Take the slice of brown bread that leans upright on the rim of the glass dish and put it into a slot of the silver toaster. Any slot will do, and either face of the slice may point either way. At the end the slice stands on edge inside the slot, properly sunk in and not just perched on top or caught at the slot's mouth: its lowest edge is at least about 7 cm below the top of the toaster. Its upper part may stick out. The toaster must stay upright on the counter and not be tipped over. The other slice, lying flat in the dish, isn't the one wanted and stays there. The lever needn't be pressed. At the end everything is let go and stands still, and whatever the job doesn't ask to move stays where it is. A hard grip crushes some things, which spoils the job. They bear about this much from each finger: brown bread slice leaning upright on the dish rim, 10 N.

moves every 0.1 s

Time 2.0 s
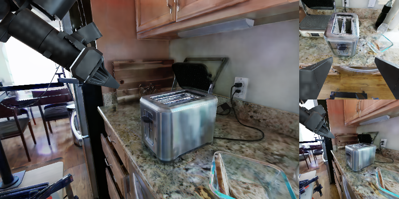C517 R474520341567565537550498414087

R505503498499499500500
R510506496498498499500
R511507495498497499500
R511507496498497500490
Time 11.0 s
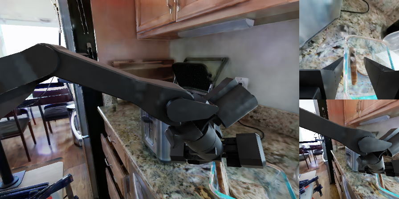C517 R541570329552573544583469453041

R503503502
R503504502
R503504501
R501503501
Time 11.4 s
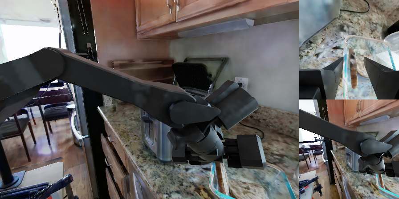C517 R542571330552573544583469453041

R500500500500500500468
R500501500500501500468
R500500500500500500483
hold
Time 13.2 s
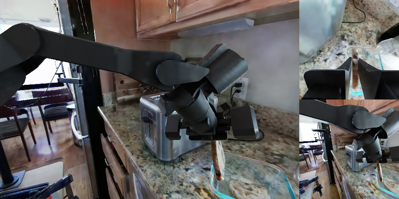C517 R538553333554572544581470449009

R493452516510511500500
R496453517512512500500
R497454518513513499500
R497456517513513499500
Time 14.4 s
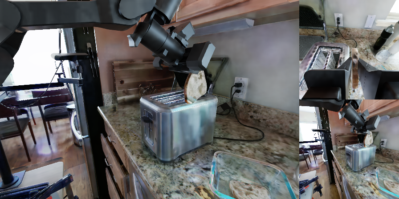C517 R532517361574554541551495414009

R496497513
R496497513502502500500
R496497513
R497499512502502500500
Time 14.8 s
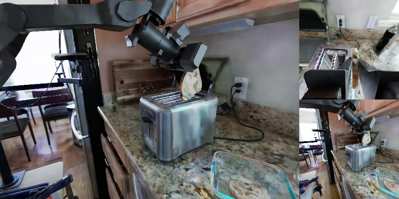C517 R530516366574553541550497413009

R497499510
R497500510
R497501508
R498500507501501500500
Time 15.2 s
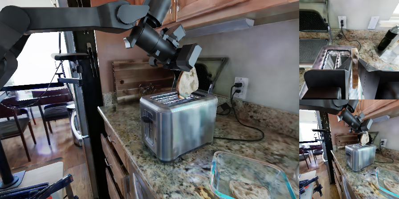C517 R529516370575553540549497413009

R498500507
R498499506
R499500506
R499500505501501500500
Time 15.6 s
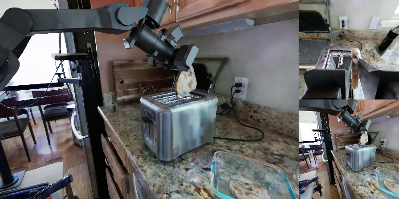C517 R528516373575552540548498413009

R499499504
R498500504
R499500503
R499499503
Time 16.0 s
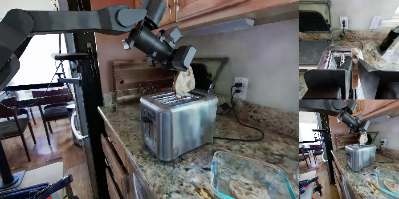C517 R527516374575552540548499412009

R499499503
R499499504
R499500504501501500500
R498500505
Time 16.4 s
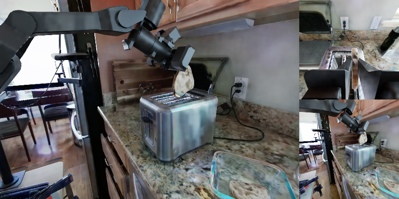C517 R527516376575552540548499412009

R499500504
R499498503
R499499503
R499500502
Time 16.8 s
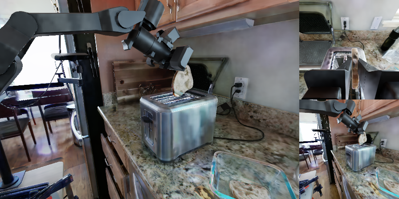C517 R526516378576552540547499412009

hold
hold
hold
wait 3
R500506501499501501500
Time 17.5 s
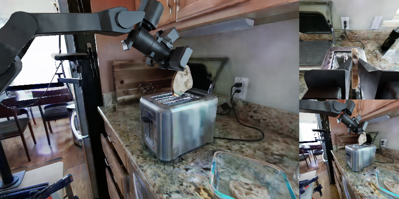C517 R526516378576552540547499412009

R501513500499501503500
R500517500498500504500
R500512501
R500511501499500502500
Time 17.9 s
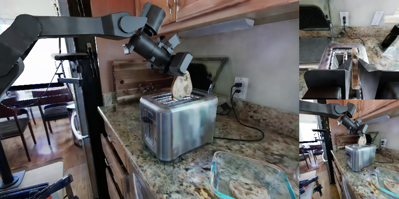C517 R526521378574555538547499411009

R500513500499500502500
R500516500498500503500
R500516500498500504500
R500514501498500503500
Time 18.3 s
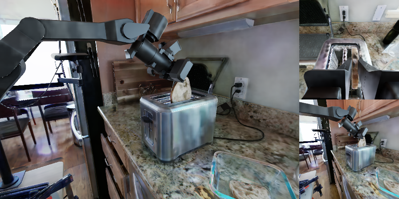C517 R526527378572559537546499411009

R500514500498500503500
R500516500498500504500
R500515501499500503500
R501513500499500503500
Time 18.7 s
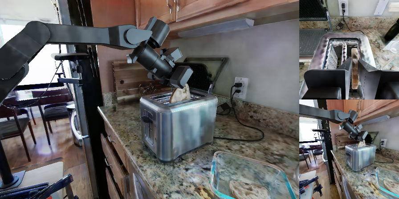C517 R526532377569563535546499411009

R500513501499500503500
R500509501
R500509500499500502500
R500509500
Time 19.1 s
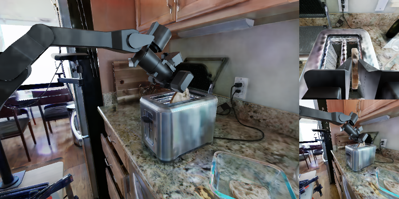C517 R526536377568565534546499411009

R500508500499499502500
R500508501
R500506501499500501500
R500506500
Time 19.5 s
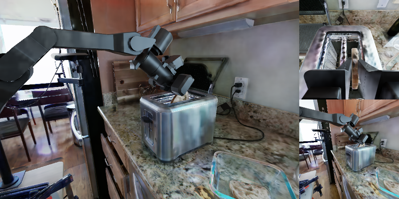C517 R526538378566566534546499411009

R500506500499500501500
R500507500
R500504501499500502500
R500504501
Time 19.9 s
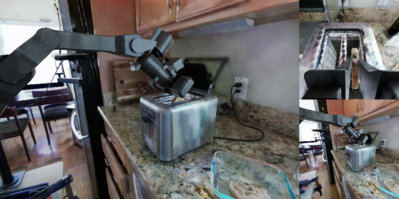C517 R526540378565568533546499411009

R500505500
R500505500
R500505500500500501500
R500505500
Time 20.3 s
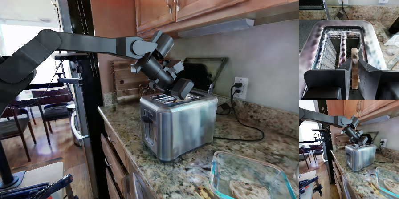C517 R526542378565569533546499411009

R500505500499500502500
R500506500
R500503500
hold
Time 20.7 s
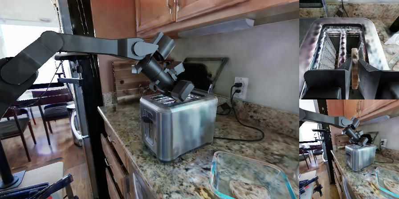C517 R526543378564570532546499411009

hold
hold
R499501500500499500511
R500501500500500500511
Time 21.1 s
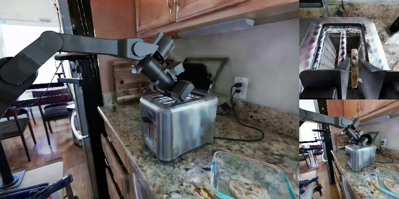C517 R526544378564570532546499411018

R500501500500500500505
hold
hold
hold
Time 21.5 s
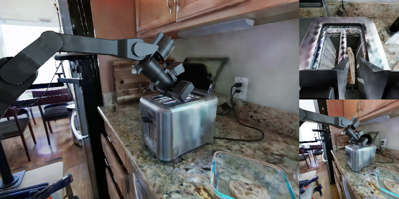C517 R526544378564570533546499411020

hold
R498493499
R497485498500500498500
R492474496502500497507
R488469494502500496507
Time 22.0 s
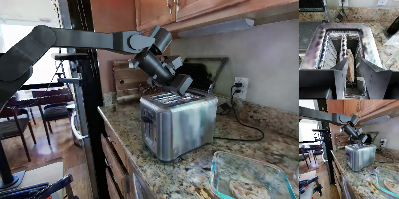C517 R524537376565568533546499411026

R482469491502500497525
R477472488502500497521
R480479489501500498522
R485484492501500498509
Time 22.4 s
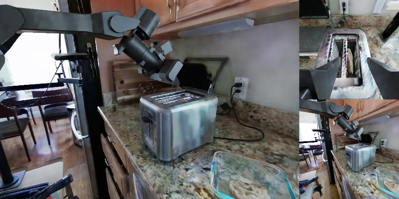C517 R517526372568565535547499411059

R492491496500500499505
R497497499
hold
hold
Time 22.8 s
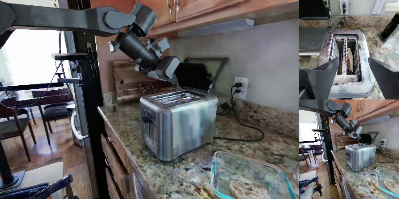C517 R515525372568564535547499411060

hold
hold
hold
hold
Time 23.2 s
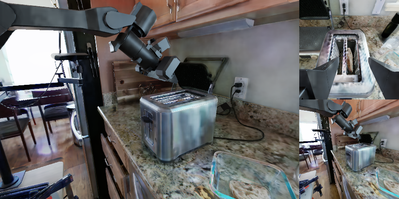C517 R515525372568564535546499411060

hold
hold
hold
hold
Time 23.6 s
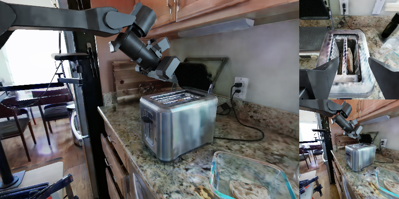C517 R515525372568564535546499411060

hold
hold
hold
hold
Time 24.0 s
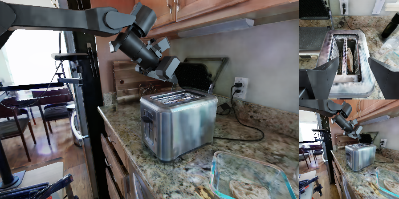C517 R515525372568564535546499411060

done
